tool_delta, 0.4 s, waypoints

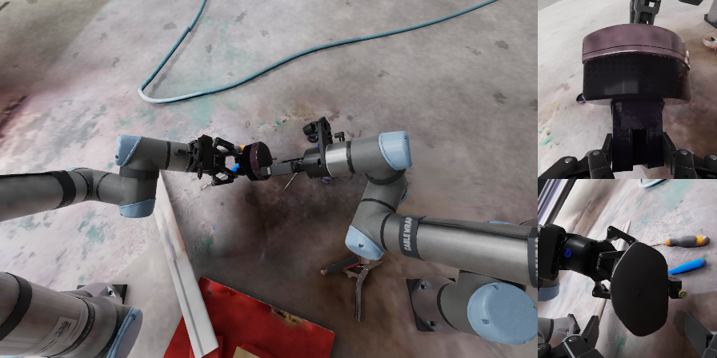R 7 566 270, -81 57 13, 56 69 46, 88. L -78 633 317, 83 55 15, 1 25 -97, 52. Camera 785, 0 92 39, 100 0 0

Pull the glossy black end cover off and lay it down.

R500500519500500500496 L500500500500500500460
